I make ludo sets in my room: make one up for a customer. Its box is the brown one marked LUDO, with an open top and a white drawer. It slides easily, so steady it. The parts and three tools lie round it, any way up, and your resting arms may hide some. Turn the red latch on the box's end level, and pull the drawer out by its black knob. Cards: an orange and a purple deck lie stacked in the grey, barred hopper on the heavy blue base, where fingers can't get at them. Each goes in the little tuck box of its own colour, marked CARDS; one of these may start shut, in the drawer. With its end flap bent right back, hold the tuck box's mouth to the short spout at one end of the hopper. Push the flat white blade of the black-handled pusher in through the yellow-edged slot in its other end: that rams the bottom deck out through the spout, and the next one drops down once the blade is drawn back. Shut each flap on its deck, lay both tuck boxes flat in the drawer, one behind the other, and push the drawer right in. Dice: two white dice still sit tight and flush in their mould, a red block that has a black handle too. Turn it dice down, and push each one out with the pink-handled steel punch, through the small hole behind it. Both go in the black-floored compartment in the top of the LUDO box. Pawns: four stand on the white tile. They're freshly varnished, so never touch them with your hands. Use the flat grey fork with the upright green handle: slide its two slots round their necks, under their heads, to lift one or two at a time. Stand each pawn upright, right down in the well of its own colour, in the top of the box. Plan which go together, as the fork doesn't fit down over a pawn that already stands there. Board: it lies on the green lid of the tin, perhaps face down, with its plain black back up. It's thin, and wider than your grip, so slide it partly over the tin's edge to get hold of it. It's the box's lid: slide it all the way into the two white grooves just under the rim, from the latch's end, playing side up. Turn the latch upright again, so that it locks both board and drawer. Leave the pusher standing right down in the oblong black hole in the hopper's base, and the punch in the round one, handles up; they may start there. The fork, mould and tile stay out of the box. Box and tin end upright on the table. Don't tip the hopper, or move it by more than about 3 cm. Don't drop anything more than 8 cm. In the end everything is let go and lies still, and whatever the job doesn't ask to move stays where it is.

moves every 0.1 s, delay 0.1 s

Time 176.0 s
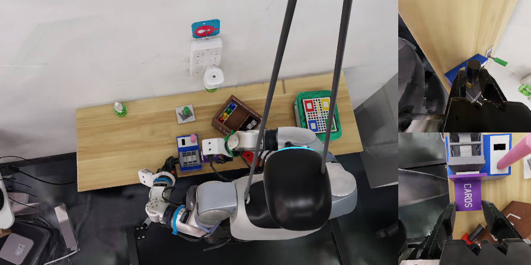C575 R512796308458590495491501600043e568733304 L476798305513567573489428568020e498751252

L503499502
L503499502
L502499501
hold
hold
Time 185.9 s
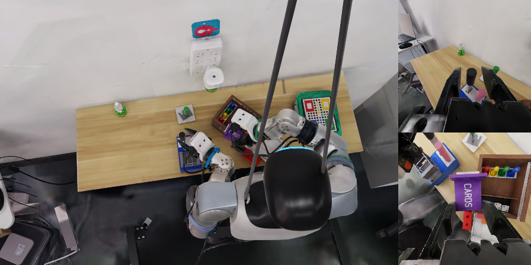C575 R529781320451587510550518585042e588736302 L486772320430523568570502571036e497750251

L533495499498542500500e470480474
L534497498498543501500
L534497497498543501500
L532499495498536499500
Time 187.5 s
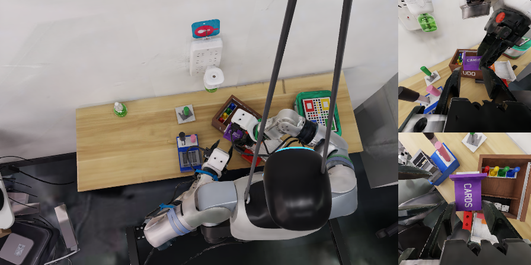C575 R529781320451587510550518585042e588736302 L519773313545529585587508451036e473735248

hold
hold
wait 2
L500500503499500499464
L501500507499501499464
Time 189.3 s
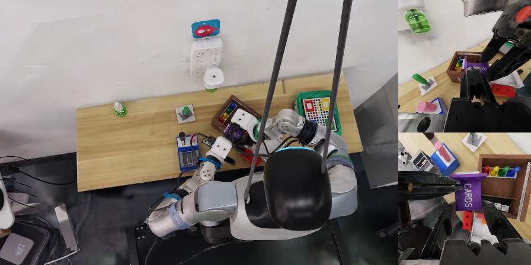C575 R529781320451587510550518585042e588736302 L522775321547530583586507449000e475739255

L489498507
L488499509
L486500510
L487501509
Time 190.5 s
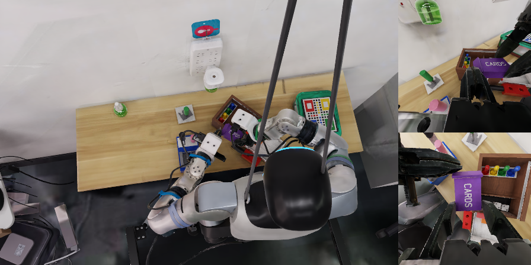C575 R530781320452587510550518585042e588736302 L515778325546530584586506450000e475740256

L506507496
L507505497
L505503497
L507503496
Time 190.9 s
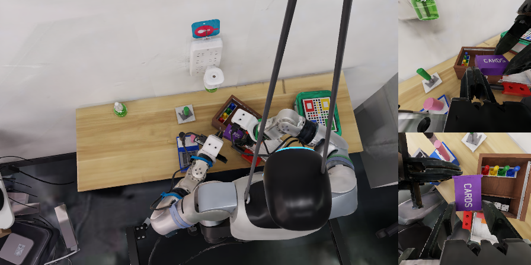C575 R530781320452587510550518585042e588736302 L516780324545529584587507451000e476741256

L509503495
L508502495
L508502495
L507502495499502498500
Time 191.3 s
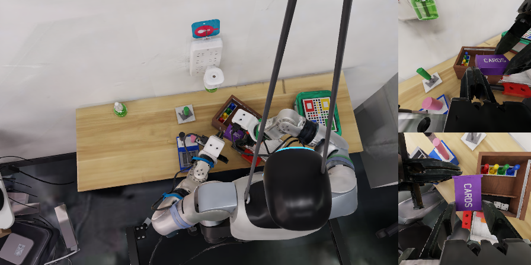C575 R530782320453587510550518585042e589736302 L516780324544529585587508452000e477742256

L507502496499502498500
L507501496499502498500
L507501496499503499500
L506501496499503499500
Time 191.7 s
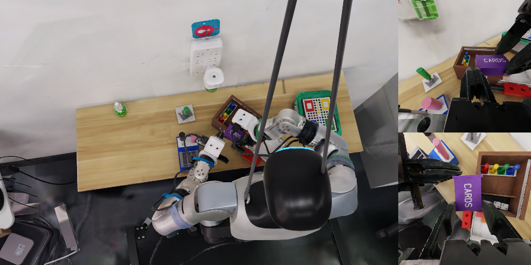C575 R530782320453588510550518585042e589736301 L516780324544529585588508452000e477741255

L506501496499503499500
L506501496499503499500
R511498498500502497490 L498499493499502499500
R523496496500503494490 L491497489499502499500
R541496491499504490490 L488495492496502500500
R558501487498505484490 L486494499495501502500
R564510484497506482490 L500496510487503507500
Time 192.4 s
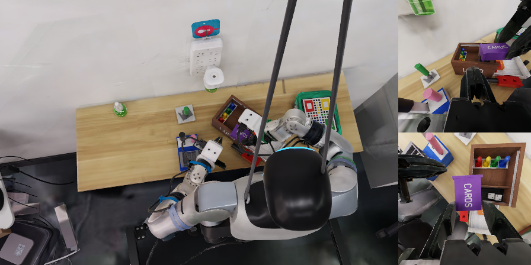C575 R539780319459590514556513582042e593736299 L515780320548533581585506447000e474739255

R561515482497505483490e534489487 L514500515479505511500
R553521486498504485490e530488489 L522503518474507514500
R540524487498502488490 L525510512471507515500
R522528489497500493490 L516519506477505512500
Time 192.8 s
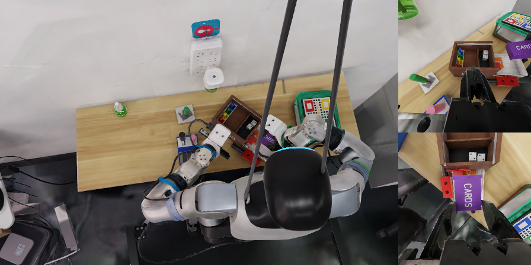C575 R558785315477596515564504576042e604734295 L520779326549555568579505439000e471737265

R518531494499500494490 L510524501483503508500
R511523496499500496490 L500519500491500505500
R509513497499500496490 L497508503497499503500
R507506497499499497490 L496500504
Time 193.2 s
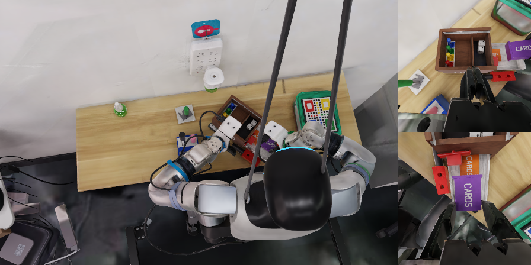C575 R561792314480597514565503576042e605735292 L525785326546571554576500435000e475739275

R507505495498499497490 L498498506
R507504495498499497490 L498498506
R508504495498499497490 L498497506
R507504496498499497490 L498497505
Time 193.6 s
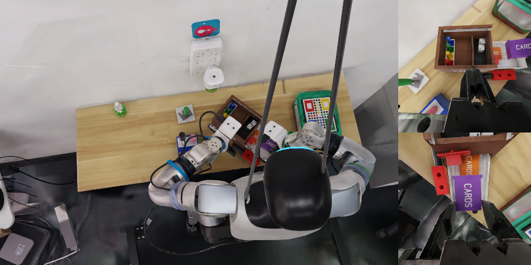C575 R562793314480597514565502576042e605735292 L524786326545571553576500435000e475739275

R505503498 L499497505
R503501499 L499498504
L499499502
hold
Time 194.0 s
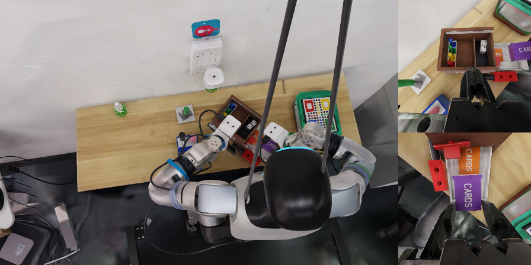C575 R563793313482598512564502577042e605735292 L524785327545571554577501436000e475739275

hold
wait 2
R501506503502501500490 L500505500499500499500
R501513505503501501490 L499510501
R501516504 L499512501
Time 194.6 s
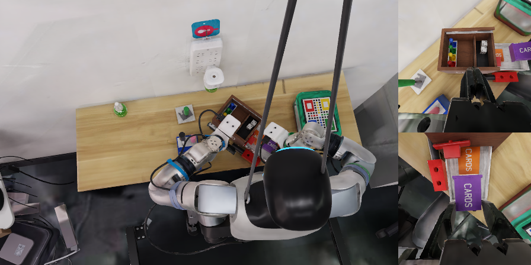C575 R563795313482597514565501576042e605736292 L524786328545571554577499436000e475739275

R499516502 L499513499
R499510500 L500509499
R496507500 L500508499
R496505501 L500509498
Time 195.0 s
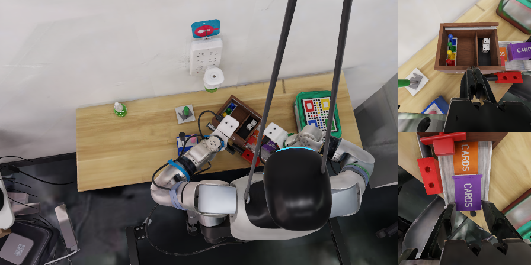C575 R564799314482597515565501576042e604736291 L524789328545571554577499437000e476740275

R496505501 L500509498
R497504501 L499508496
R498505500501500502490 L498508494497500502500
R498505500502500503490 L497508494497501502500
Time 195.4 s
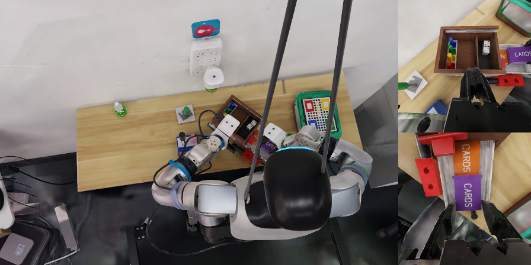C575 R563800315482597515565501576042e604737292 L525789329546569556577499437000e477741275

R499506500502500503490 L497508493497501502500
R500505500502500502490 L497508493497501502500
R499503499502499502490 L497507494497500502500
R499503499502500502490 L497507494497500502500
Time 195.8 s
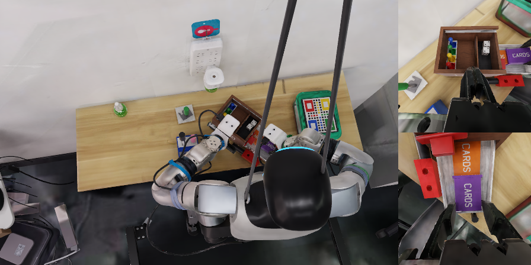C575 R563802315479596517565501576042e604737290 L525789329547568556577499437000e477741275

R499502499502500503490 L497507494497500502500
R499502499502500503490 L498506494497500502500
R499502499502499503490 L498506494497500502500
R498501499 L498507494497501502500
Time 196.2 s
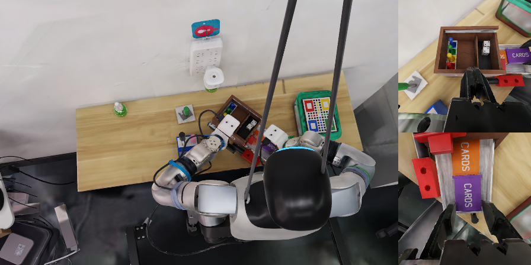C575 R563802315477595519566501576042e605737289 L525789329547568556577499437000e477741275

R499501499 L497506494498501502500
R499501498 L497507494498501502500
R499501498 L497506494497500502500
L497507494497500502500
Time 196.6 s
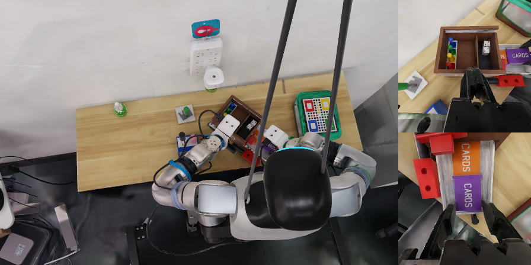C575 R563803315475595520565501576042e606737289 L525789329547568556577500437000e477741275

L497506494497500502500
L498506495498501502500
L498506494497501502500
R500500500500500500514 L497506494497500502500
R500500500500500500510 L497506495497500502500
R500500500500500500508 L497506495
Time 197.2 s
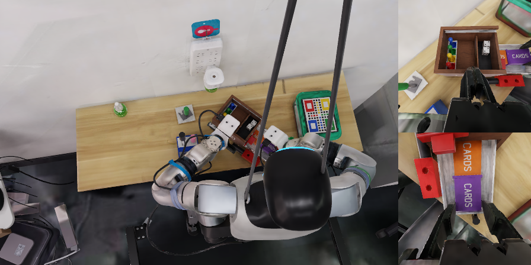C575 R563803314475595520565501576047e606737289 L525789329547568556577500437000e477741275

L497506495
L497506495
L497506495
R500489500 L497506495
R500479500 L497506495
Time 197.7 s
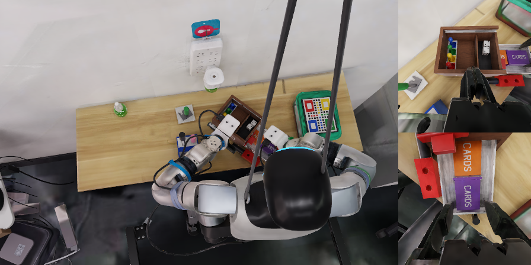C575 R563802314475595520565501576052e606737288 L525789329546568556577500436000e477741275

R507480496502502503500 L497506495
R513487493505504506500 L497506495
R516495491507505509500 L497506495
R514497494509504510500 L497506495
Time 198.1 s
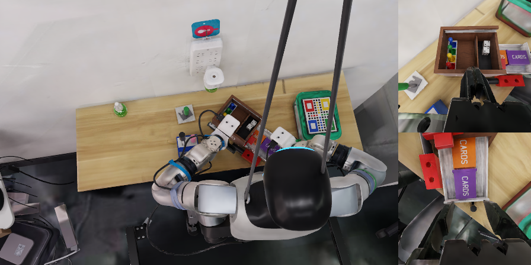C575 R568798311473593524568501573052e612734283 L525789329546568556577500436000e477741275

R506497499508502508500 L497506495
R507498499507502506500 L497506495
R507499498506502506500 L497506495
R510500496505502505500 L497506495
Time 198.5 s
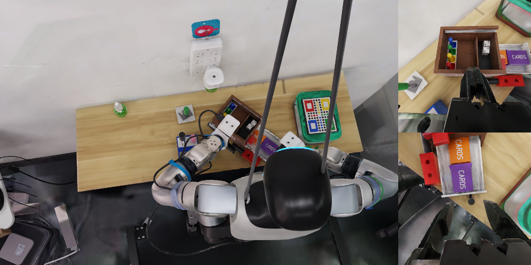C575 R572798309466589532571501571052e617731276 L525789329546568556577500436000e477741275

R506499498504501504500 L497506495
R505501499503501503500 L497506495
R506504498503501502500 L497506495
R507506498502501502500 L497506495
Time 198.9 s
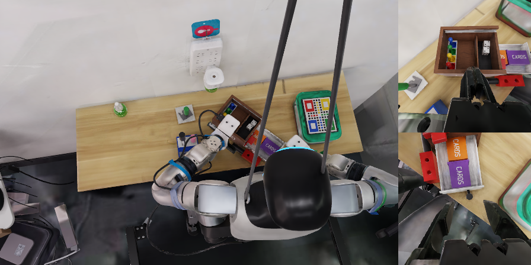C575 R573798309463586536571501570052e619729273 L525789329546568556577500436000e477741275

R507507497502501502500 L497506495
R508506497502502502500 L497506495
R506504497 L497506495
R503502499 L497506495
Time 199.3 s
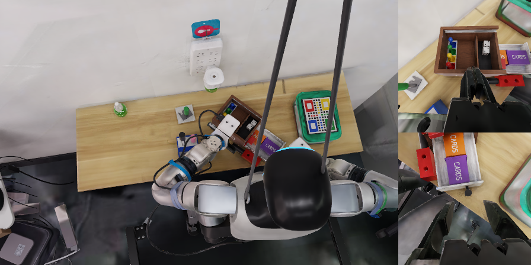C575 R575800308461583539573502569052e619729271 L525789329546568556577500436000e477741275

R502501500 L497506495
R502502499 L497506495
R502502498 L497506495
R502502498 L497506495
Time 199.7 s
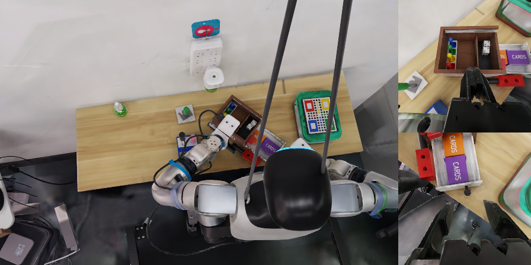C575 R575800308461583540573501568052e619729270 L525789329546568556577500436000e477741275

L497506495
L497506495
L497506495
L497506495
L497506495
L497506495
R500502501500500499460 L497506495
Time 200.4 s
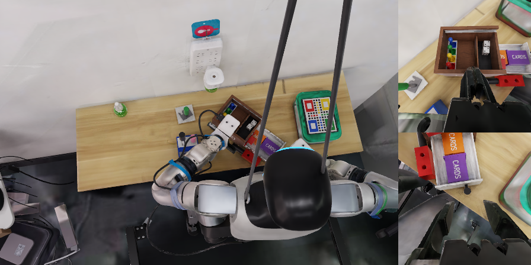C575 R576800308461583539573501568052e619729270 L525789329546568556577500436000e477741275

R499505501500499499460 L497506495
R498507502500499500463 L497506495
R498508501500499500482 L497506495
R497508503 L497506495
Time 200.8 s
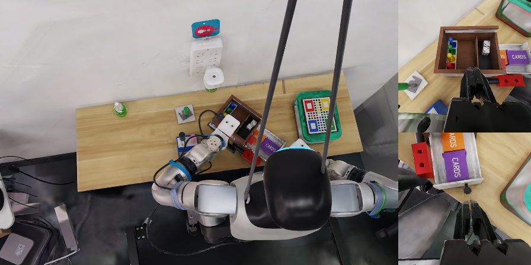C575 R576802308462584539573501569001e618731270 L525789329546568556577500436000e477741275

R495507504 L498506495
R492504507 L497506495
R489502509 L497506495
R483501513 L498506494
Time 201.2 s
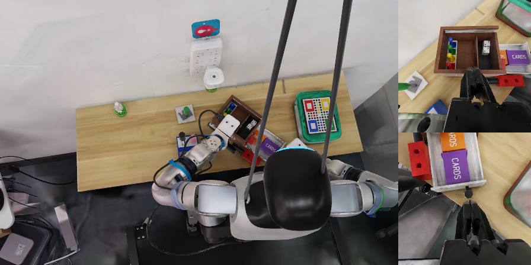C575 R574804309461583539572501569000e617733272 L525789329546569556577500436000e477741275

R478500516 L497506495
R472499521 L497506495
R471499522 L498506494
R471499522 L497506495
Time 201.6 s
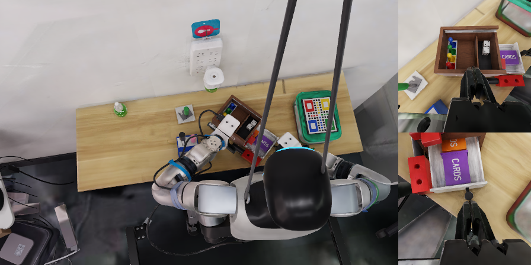C575 R567805315462584539571500570000e612737277 L525789329546569556577500436000e477741275

R473499520 L497506495
R481499515 L498506494
R484499513 L497506495
R485498512 L497506495
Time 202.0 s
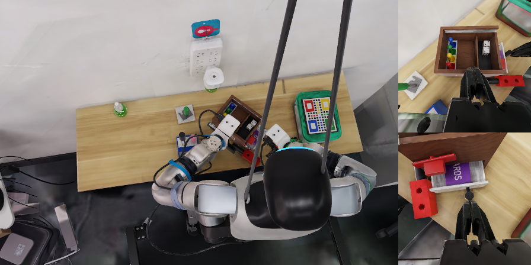C575 R559805321462584538572500570000e606741283 L525789329546569556577500436000e477741275

R483497513 L498506494
R487496511 L497506495
R489496509 L497506495
R489496509 L497506494
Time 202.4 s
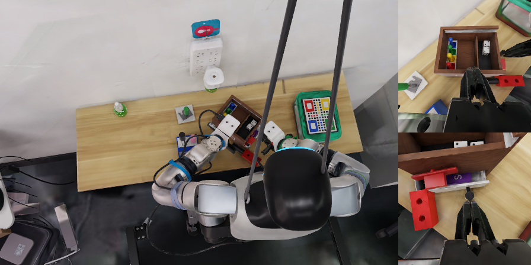C575 R555806324463585538572500570000e603742285 L525789329546569556577500436000e477741275

R489495509 L497506495
R488495509 L497506495
R488495509 L497506495
R488495510 L497506495
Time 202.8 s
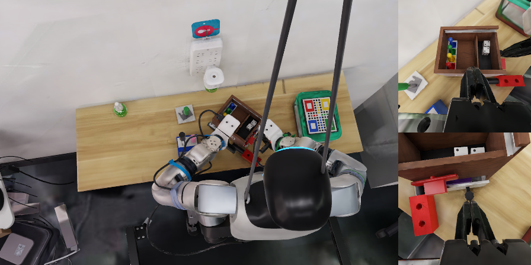C575 R554806325463585538572500570000e601742286 L525789329546569556577500436000e477741275

R490495507 L497506495
R492495506 L497506495
R494495505 L497506495
R494495504 L497506495
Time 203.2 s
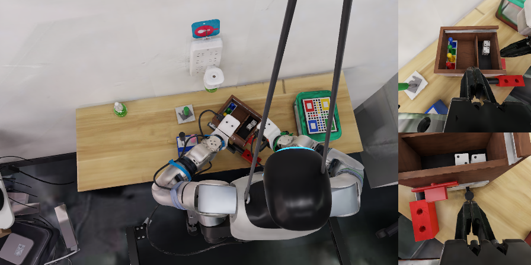C575 R553806326463585538572500570000e600743287 L525789329546569556577500436000e477741275

R494495504 L497506495
R494495504 L497506495
R494495504 L497506495
R495496503 L497506495
R496497502 L497506495
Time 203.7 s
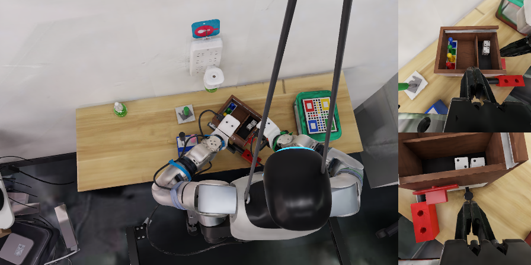C575 R552805327462584538572501569000e600743287 L525789329546569556577500436000e477741275

R497498502 L497506495
R498498502 L497506495
R499498502 L497506495
R499498502 L497506495
R498498502 L497506495
R498498502 L497506495
L497506494
L498506494
L498506494
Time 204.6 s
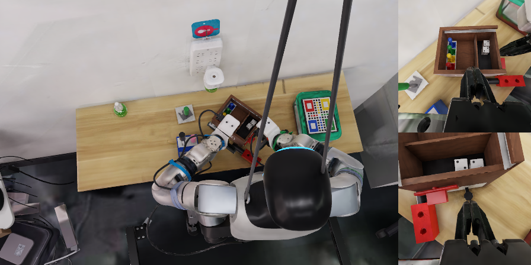C575 R552805327462584539572500569000e600742288 L525789329546569556577500437000e477741275

R510490499500502500530 L498506494
R521481497500503500530 L498506494
R534467507498510500521 L498506494
R546463515495516498500 L498506494
R555464526494523498500 L498506494
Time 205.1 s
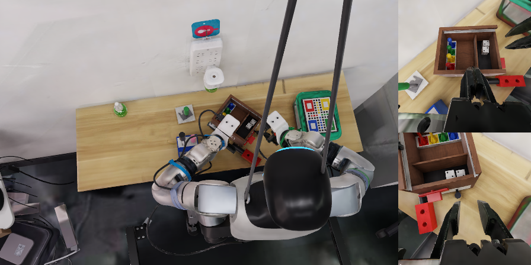C575 R560793332465582545579500561029e607737287 L525789329546569556577500437000e477741275

R561469533494526498500 L498506494
R570483537493529498500 L498506494
R576493539493530498500 L498506495
R571501536493527498500 L498506495
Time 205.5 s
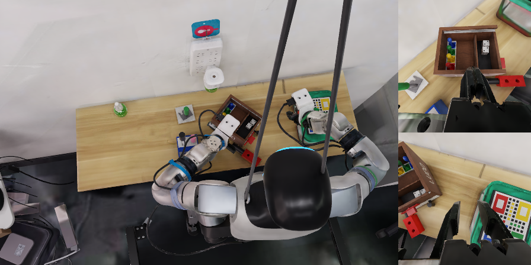C575 R580783347480583551594501534029e610730291 L525789329546569556577500437000e477741275

R565505532493525498500 L498506494
R547515526494517498500 L498506494
R532525520494511497500 L498506495
R524523508495506496500 L498506495
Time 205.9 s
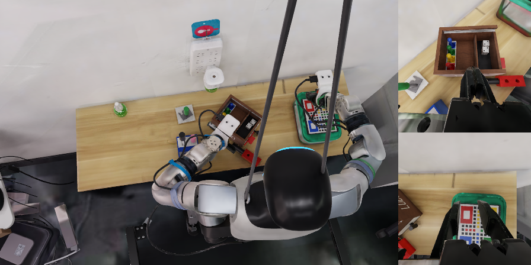C575 R592784360488585552599505514029e607727297 L525789329546569556577500437000e477741275

R521514498496504495500 L498506494
R518508492496503496500 L498505494
R512506493496502497500 L498505495
R512506493496502497500 L498506494
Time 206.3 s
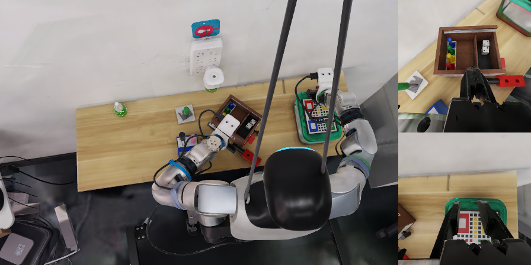C575 R595786362490585552599504512029e603728300 L525789329546569556577500437000e477741275

R511506493496501497500 L498506494
R507504494497500498500 L498506494
R505502496 L498506494
R503501498 L498506495
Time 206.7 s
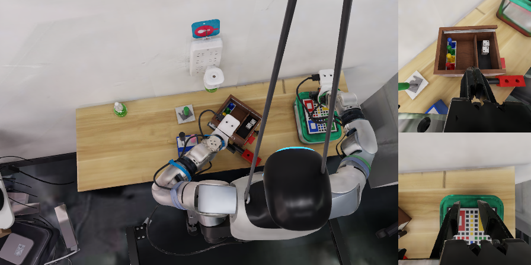C575 R597788360492587549599502511029e603728300 L525789329546569556577500437000e477741275

R502501499 L498506494
L498506494
L498506494
L498506495
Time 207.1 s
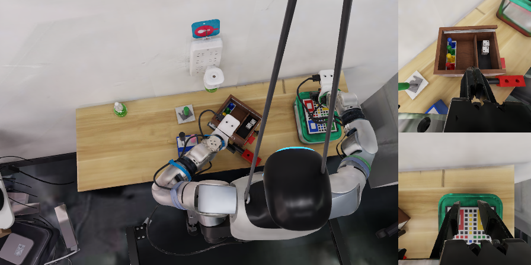C575 R597788360493587548599502511029e603728300 L525789329546569556577500437000e477741275

L498506494
R502504503501501500500 L498506494
R503508506 L498505495
R503510505 L498506494
R501509503 L498506494
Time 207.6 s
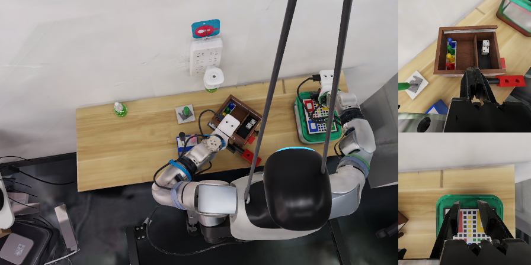C575 R598790361493587549599502510029e602728301 L525789329546569556577500437000e477741275

R500507498 L498506494
R499506496 L498506494
R499504492 L498506494
R500503487 L498506494
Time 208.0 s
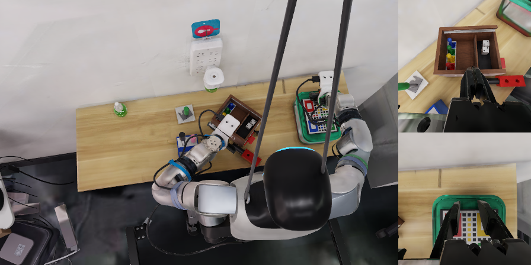C575 R598792361493586550599501511029e601729301 L525789329546569556577500437000e477741275

R501503482497501500500 L498506494
R500503479495501500500 L498506495
R498503477493500500500 L498506495
R498504475493500501500 L498506494
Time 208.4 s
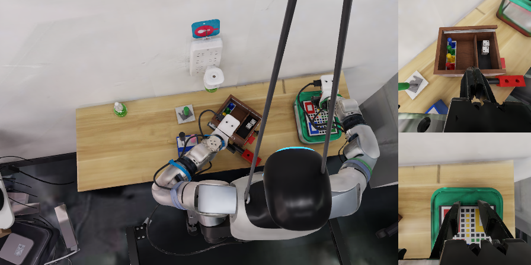C575 R599791356495587549599500510029e606729296 L525789329546569556577500437000e477741275

R499505474492500501500 L498506494
R499506473492500501500 L498506494
R499506474492500500500 L498506495
R499507475493500500500 L498506495
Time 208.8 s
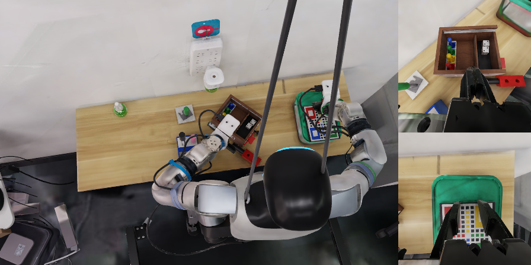C575 R600790351495589546599500511029e609729293 L525789329546569556577500437000e477741275

R499507478493500501500 L498506494
R499507483494500501500 L498506494
R499507483494500501500 L498506495
R499507483495501501500 L498506494
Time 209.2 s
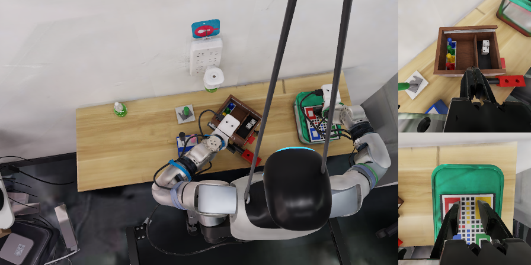C575 R600790347495590543599500511029e611729291 L525789329546569556577500437000e477741275

R500507481494501500500 L498506494
R500507482494501500500 L498506494
R500507483494500500500 L498506494
R500507486495500501500 L498506494
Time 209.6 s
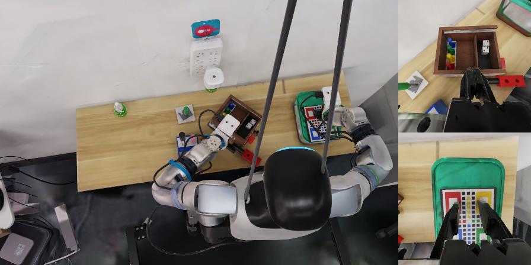C575 R600790344496591541599500510029e612729289 L525789329546569556577500437000e477741275

R500506488495500501500 L498506494
R500507489496501501500 L498506494
R500507489496501501500 L498506494
R500506490496500501500 L498506494
